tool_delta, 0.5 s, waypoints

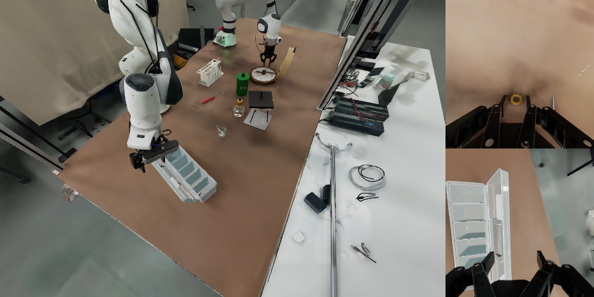R -284 608 343, -19 97 -18, -70 -26 -67, 80. L 359 839 1445, 0 100 0, 99 0 -16, 38. Camera 857, -1 82 57, 100 2 0

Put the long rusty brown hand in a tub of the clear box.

R481434465502505497465 L505499452500501516499
